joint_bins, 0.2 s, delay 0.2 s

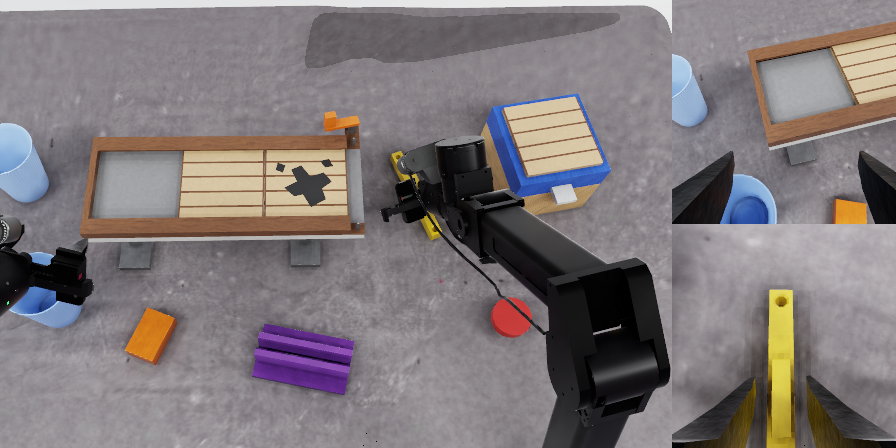R joints 13 110 67 -6 -5 -6, 473 -202 32, 61 20 -77, 32 -95 0, 31. L joints -3 60 59 -39 8 8, 311 263 232, 74 -21 -64, -28 -96 -1, 71. Camera -13 -14 928, 43 -6 -90, -6 -100 4

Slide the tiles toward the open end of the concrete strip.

128 103 107 134 125 107 94 110 154 133 145 116 102 208
